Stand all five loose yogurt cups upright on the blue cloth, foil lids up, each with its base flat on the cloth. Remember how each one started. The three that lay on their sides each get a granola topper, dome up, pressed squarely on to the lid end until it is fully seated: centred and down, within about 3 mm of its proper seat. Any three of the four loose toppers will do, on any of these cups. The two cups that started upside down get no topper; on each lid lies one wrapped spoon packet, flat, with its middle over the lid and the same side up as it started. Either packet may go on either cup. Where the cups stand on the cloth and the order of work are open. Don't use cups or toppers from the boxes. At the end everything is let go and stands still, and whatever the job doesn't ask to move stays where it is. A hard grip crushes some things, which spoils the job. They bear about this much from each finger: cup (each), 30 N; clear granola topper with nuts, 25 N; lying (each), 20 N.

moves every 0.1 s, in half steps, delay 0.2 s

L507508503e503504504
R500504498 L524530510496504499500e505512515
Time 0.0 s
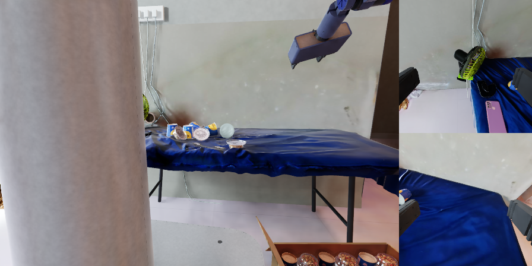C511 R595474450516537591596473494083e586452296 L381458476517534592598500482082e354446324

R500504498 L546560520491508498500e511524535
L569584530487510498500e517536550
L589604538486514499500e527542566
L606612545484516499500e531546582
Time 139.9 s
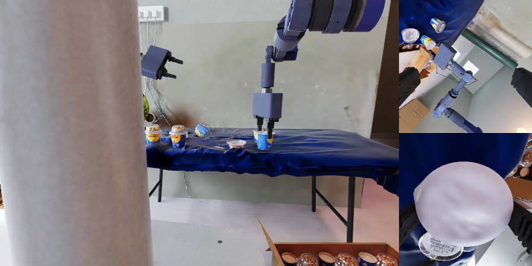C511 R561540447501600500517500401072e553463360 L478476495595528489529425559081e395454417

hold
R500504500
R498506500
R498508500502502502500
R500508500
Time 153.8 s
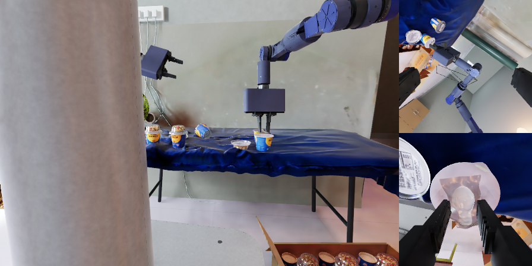C511 R561537448501599483600500510024e577458375 L478476495595528489529425559081e395454417

R500506500
R500506500
R500504500
hold
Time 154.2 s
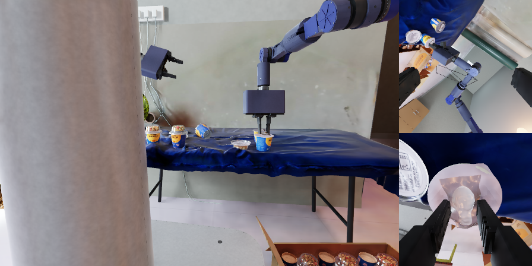C511 R561538448501599483600500510024e577458375 L478476495595528489529425559081e395454417

hold
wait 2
R500502500500500500523
R500502500500500500523
R500500500500500500513
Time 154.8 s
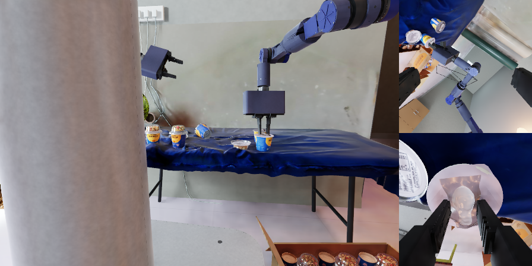C511 R561539448501599483600500510029e577458375 L478476495595528489529425559081e395454417

hold
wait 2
R501450504
R499402506
R470408534516492501500
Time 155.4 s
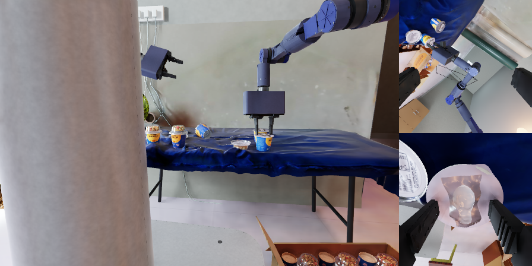C511 R561537448501599483599500510046e577458376 L478476495595528489529425559081e395454417

R442430560531484502500
R460464538519488503500
R489492508
hold
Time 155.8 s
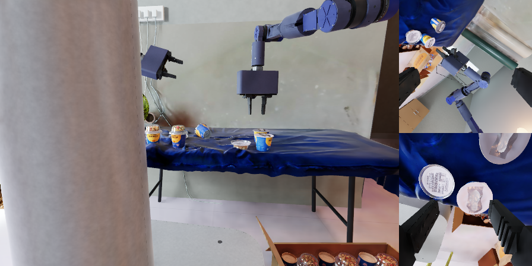C511 R554520456501600496599500517046e577458376 L478476495595528489529425559081e395454417

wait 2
R497504507e498500500
R488514521506498501500e491500504
R475526539513496502500e485500505
R464536556516494501500e477498510
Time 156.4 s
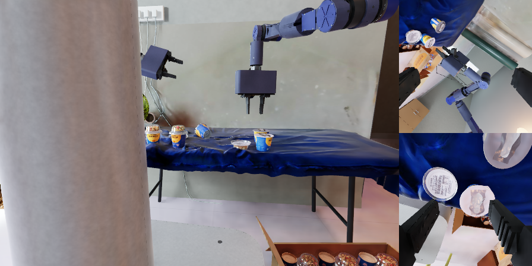C511 R553520457501600497598500518046e576457377 L478476495595528489529425559081e395454417

R454542568521490502500e470496516
R443546578525488502500e466494516
R434548581527486501500e461492519
R426542581529484503500e459492520
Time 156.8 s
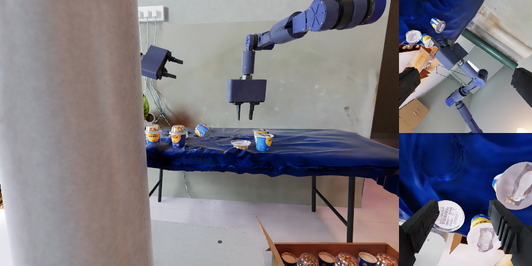C511 R545529470499599511597498523046e571457379 L478476495595528489529425559081e395454417

R419538578531484502500e459490518
R416532573531482500500e459488520
R414524565529480501500e459488520
R420518553527482501500e464488517
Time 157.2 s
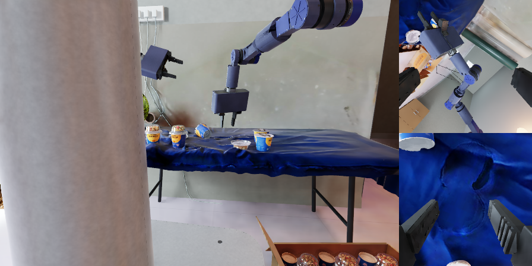C511 R529538487496594532594493533046e563455383 L478476495595528489529425559081e395454417

R426510542525484502500e470490514
R437504532520486500500e474490511
R453502523514490501500e479492508
R472500511508492501500e489496506
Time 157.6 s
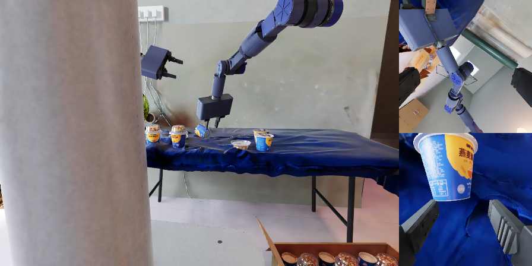C511 R513541498490586549589486543046e556453386 L478476495595528489529425559081e395454417

R488500502e496498503
hold
hold
hold
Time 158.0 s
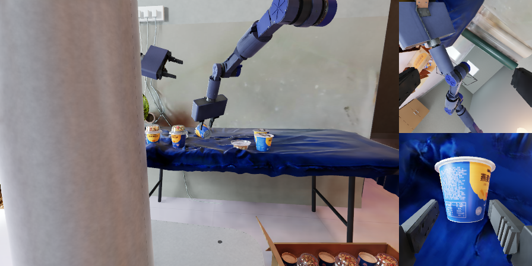C511 R508541500488584553587483546046e554452387 L478476495595528489529425559081e395454417

hold
R499504504507498505532
R499510508516496509532
R501514508518496511519
R503516506518496511500
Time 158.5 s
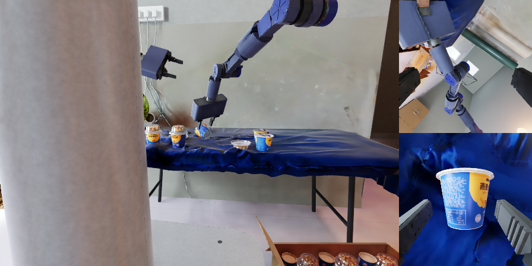C511 R507540502485581557587483547067e555452386 L478476495595528489529425559081e395454417

R501514506509498506500
R499512506
R498508509
R498506509
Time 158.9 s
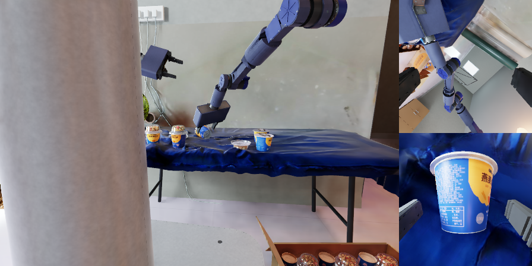C511 R508545502479574564587484547078e558454385 L478476495595528489529425559081e395454417

R498508509
R498508509
R497504507
R499504504
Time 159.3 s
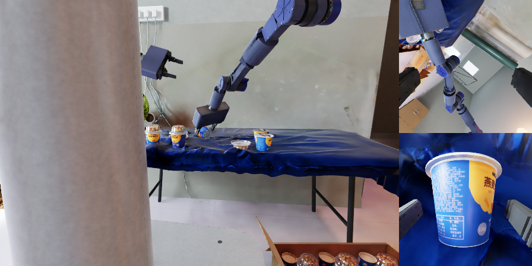C511 R507546504479574564587484547078e557452388 L478476495595528489529425559081e395454417

R499506504
R499506506
R497504507
R499504506
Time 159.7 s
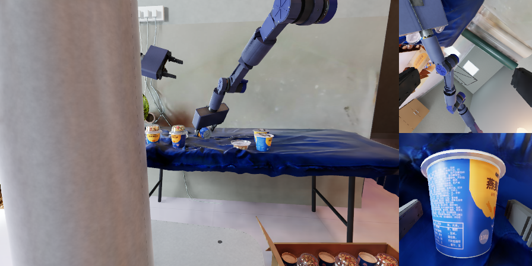C511 R507547505479574564587484547078e556450390 L478476495595528489529425559081e395454417

R499506504
R497506505
R497504507
R499504506
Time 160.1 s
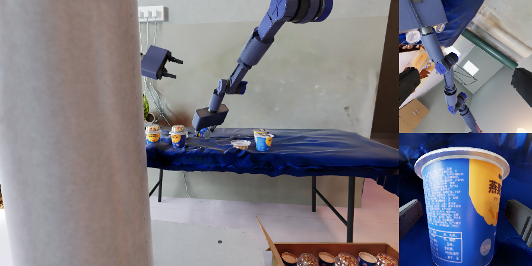C511 R506549506479574564587484547078e555448393 L478476495595528489529425559081e395454417

R499504504
hold
hold
hold
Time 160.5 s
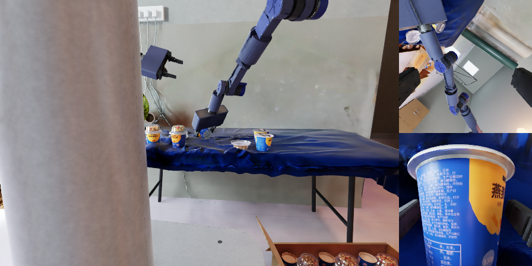C511 R506550507479574564587484547078e554446396 L478476495595528489529425559081e395454417

hold
R500500500500500500495
R500500500500500500495
R500500500500500500493
R500500500500500500493
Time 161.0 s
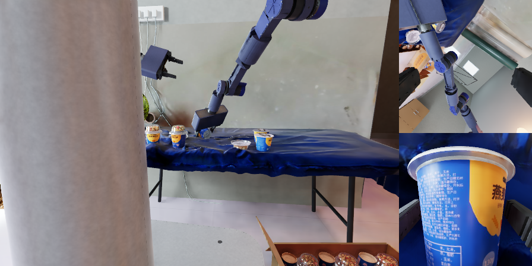C511 R506550507479574564587484547075e554446396 L478476495595528489529425559081e395454417

R500500500500500500493
R500500500500500500493
R500500500500500500493
R500500500500500500493
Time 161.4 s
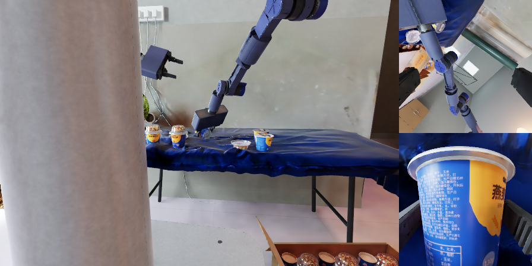C511 R506550507479574564587484547066e554446396 L478476495595528489529425559081e395454417

R500500500500500500493
R500500500500500500493
R500500500500500500493
R500500500500500500495
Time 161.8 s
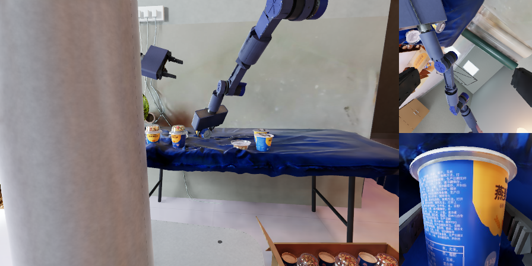C511 R506550507479574564587484547058e554446396 L478476495595528489529425559081e395454417

R500500500500500500495
R500480500500500500506
R500460500
R503428495
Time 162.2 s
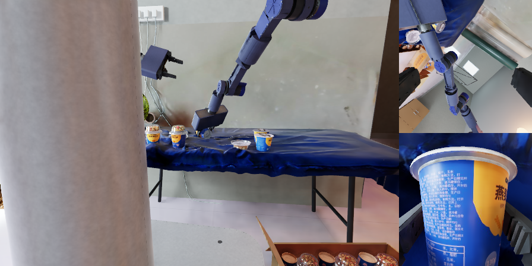C511 R506548508479574564587484547058e554447395 L478476495595528489529425559081e395454417

R506406487
R512398465507488503500
R520404445514478508500
R526414432514476512500
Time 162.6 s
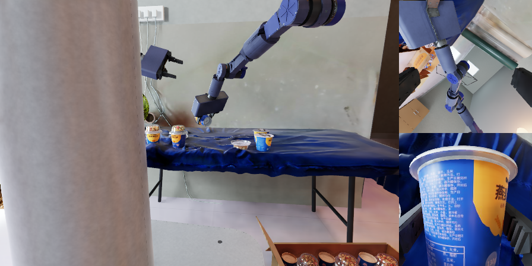C511 R506531506477573564586484548058e562453384 L478476495595528489529425559081e395454417

R524410434512476512500
R525412436512476510500
R523410439514474510500
R527412438514474510500
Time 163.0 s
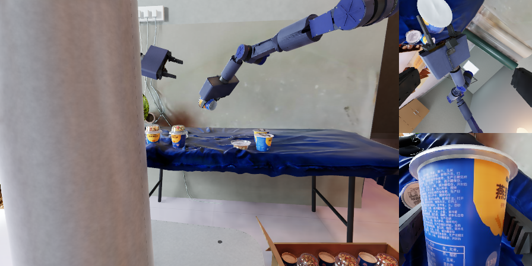C511 R510511493460564566577485562058e587456372 L478476495595528489529425559081e395454417

R525410438514476512500
R516450466507488507500
R507492493
hold
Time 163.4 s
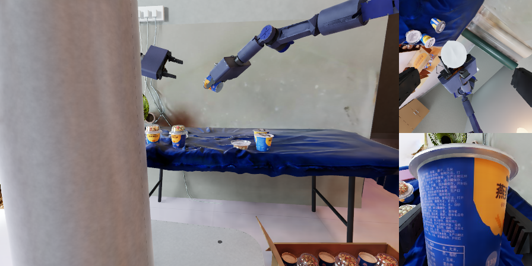C511 R514493480444554563567484573058e610450367 L478476495595528489529425559081e395454417

hold
hold
L506504497504502501500e502500498
L523512494519504503500e503502493
L546520487536508506500e504502489
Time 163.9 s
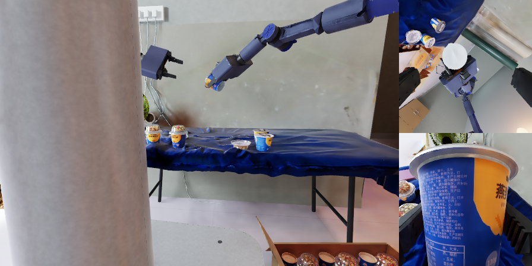C511 R515492480444554563566484573058e612449366 L478476495595528489529424558081e395454417

L563528478549514509500e507502484
L576532470559518509500e509502482
L581528465560520507500e510504478
L580526459560520505500e510504478
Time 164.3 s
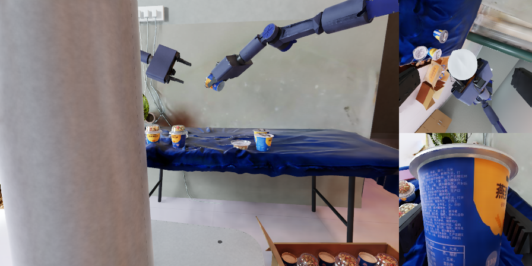C511 R515492480444554563566484573058e612449366 L489481492593536491537412530081e396454415

L574520460554520504500e510504480
L557516465542516504500e509502484
L532508478525510502500e504502489
L512504490508504501500e501500496
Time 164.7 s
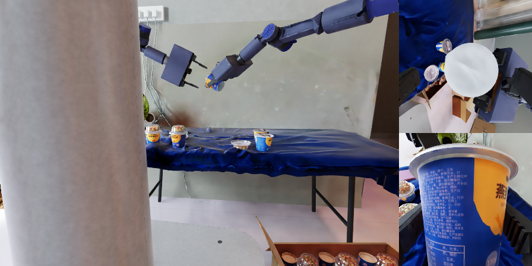C511 R515492480444554563566484573058e612449366 L505485484590543494542410486081e398454411

hold
hold
hold
hold
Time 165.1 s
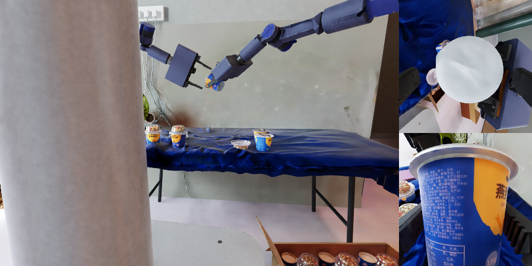C511 R515492480444554563566484573058e612449366 L508486482590544495542412478081e399455410

L506500499
L510502498
L510502498
L510502498
L508502499
L508502499
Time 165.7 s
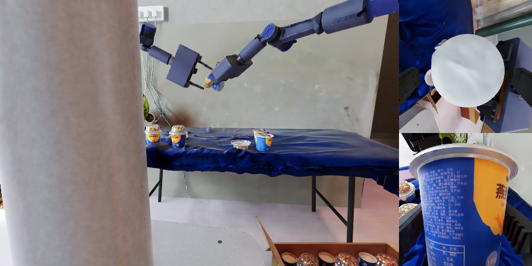C511 R515492480444554563566484573058e612449366 L509487481590544495542412478081e399454410

L506502501
L506502501
L506502501
L506502499
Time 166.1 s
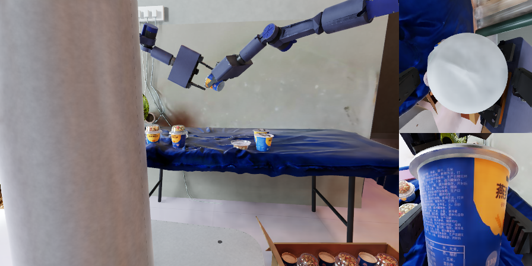C511 R515492480444554563566484573058e612449366 L511487481590544495542412479081e400454410

L506502499
L508504501
L506504501
L506502501
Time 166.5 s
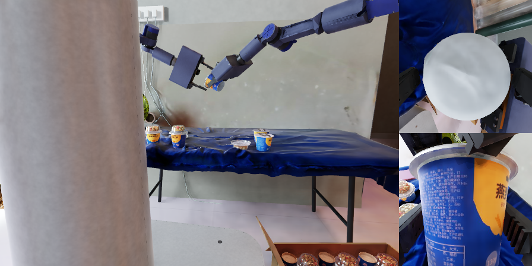C511 R515492480444554563566484573058e612449366 L512488481590544495542412479081e401454410

L506502501
hold
hold
hold
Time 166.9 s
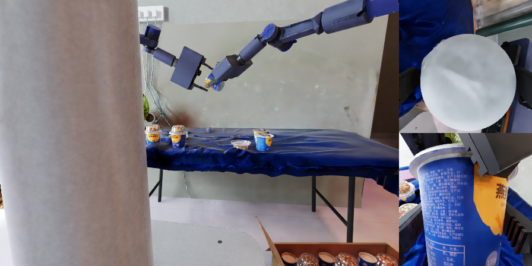C511 R515492480444554563566484573058e612449366 L514489481590544495542412479081e402453411

hold
L500500500502500500495
L500500500502500500495
L500500498500500500493
L500500500500500500493
L500500500500500500493
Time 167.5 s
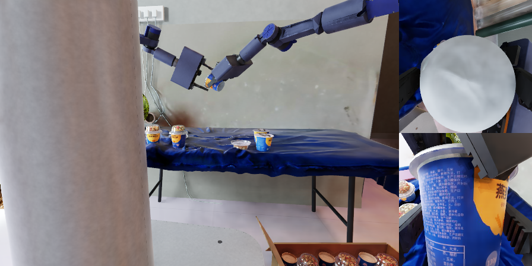C511 R515492480444554563566484573058e612449366 L514488481590544495542412478076e402453411

L500500500500500500493
L500500500500500500493
L500500500500500500495
L500500500500500500495
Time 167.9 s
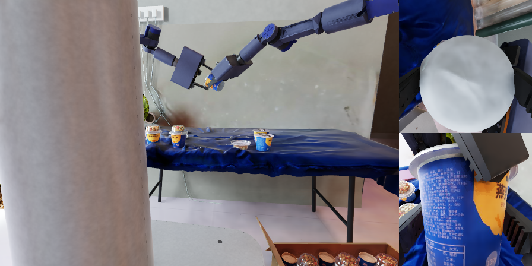C511 R515492480444554563566484573058e612449366 L514488481590544495542412478071e402453411

L500500500500500500506
hold
hold
hold
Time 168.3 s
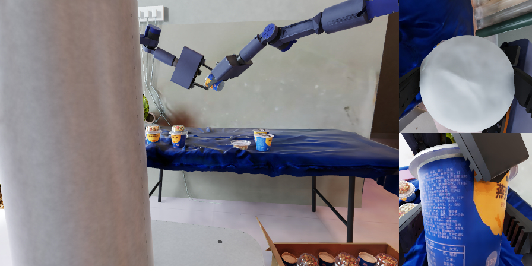C511 R515492480444554563566484573058e612449366 L514488481590544495542412478071e402453411

R500500500500500500525
R500500500500500500525
R500500500500500500514
hold
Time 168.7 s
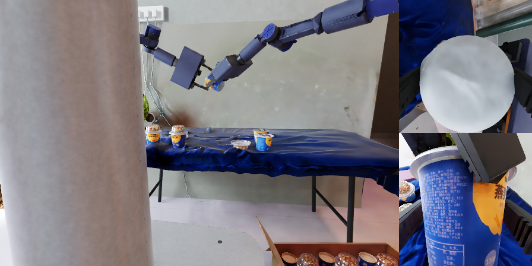C511 R515492480444554563566484573075e612449366 L514489481589544495542412478071e402453411

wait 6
R516488487e516494489
R543464459e552478464
R561448436e576464447
R548458442e561468456
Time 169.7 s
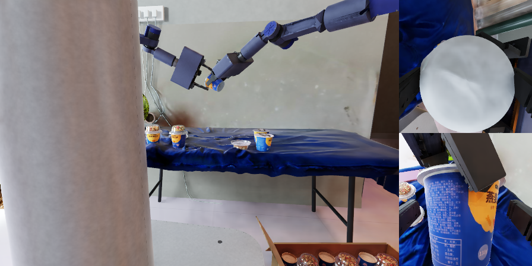C511 R517489478444553563566483573082e614447365 L514489481589544495542412478071e402453411

R524484473e529484478
R505498493
hold
hold
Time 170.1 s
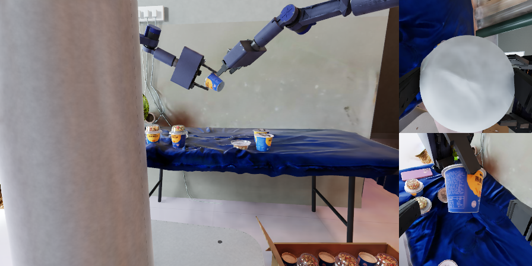C511 R524482469444553563566483573082e624443358 L514489481589544495542412478071e402453411

hold
L501518492507504505500e499502496
L503566471526514520500e500502490
L498620447549530536500e501504484
L489656431568546546500e502506477
L480662426579560551500e503506473
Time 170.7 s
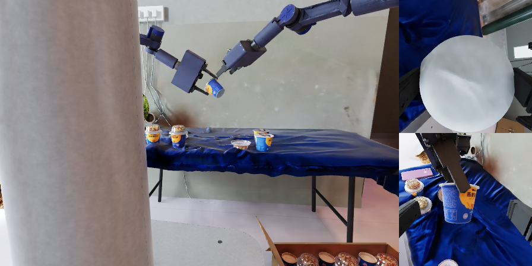C511 R525482469444553563566483573082e624443358 L514498477584554495548421461071e402453410

L477646429580568548500e505506471
L478618439571566542500e505504473
L483584452555556533500e504504477
L491546471534536520500e501502486
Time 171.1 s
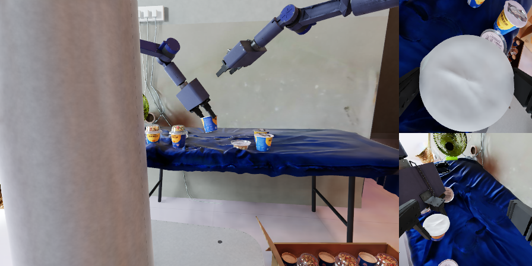C511 R525482469444553563566483573082e624443358 L510529463558581503536477410071e403454404

L496516489513514506500e499502494
hold
hold
hold
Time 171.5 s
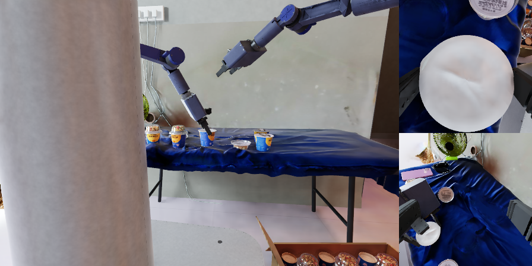C511 R525482469444553563566483573082e624443358 L509539456550587508516500401071e403455401

hold
L500502500
L500506502
L500508502
L500508500
L500506500
L500506500
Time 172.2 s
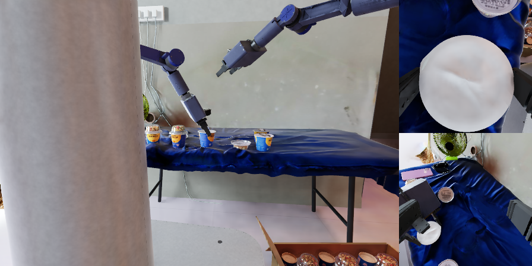C511 R525482469444553563566483573082e624443358 L508540457550586508516501401071e403455401

L500508500
L500508500
L500506500
L500504500
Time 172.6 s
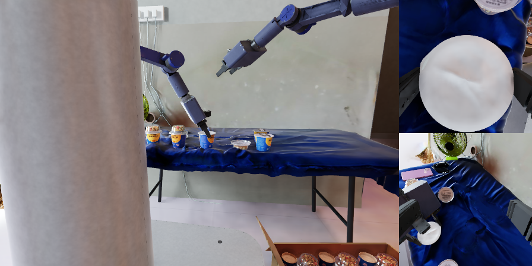C511 R525482469444553563566483573082e624443358 L508541457550586508516500401071e403455401

L502504500
L502504502
L500500500
L500500500
